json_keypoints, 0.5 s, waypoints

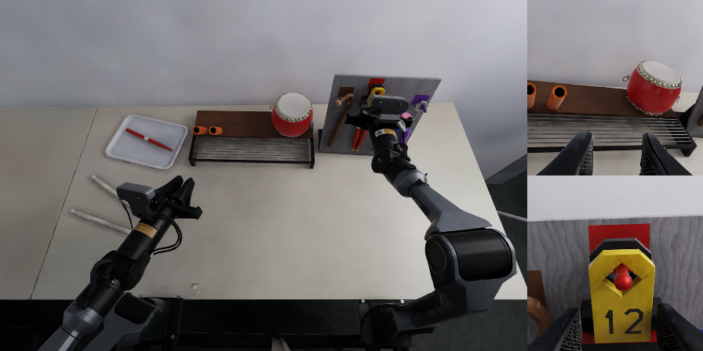R 525 -280 255, 97 -6 -22, -6 -100 1, 44. L 271 200 278, 92 -34 -20, -28 -92 26, 25. Camera 0 0 850, 45 3 -89, 2 -100 -2
{"right": {"points": [408.7, -272.2, 281.4, 527.5, -248.1, 254.6, 523.3, -311.8, 254.9]}, "left": {"points": [161.2, 240.9, 302.3, 265.0, 179.4, 283.7, 277.8, 221.2, 271.8]}}

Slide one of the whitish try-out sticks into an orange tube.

{"right": {"points": [358.2, -265.3, 298.1, 476.8, -241.5, 270.1, 472.4, -305.1, 270.0]}, "left": {"points": [197.8, 294.2, 258.7, 317.1, 283.6, 230.0, 303.7, 333.3, 209.4]}}
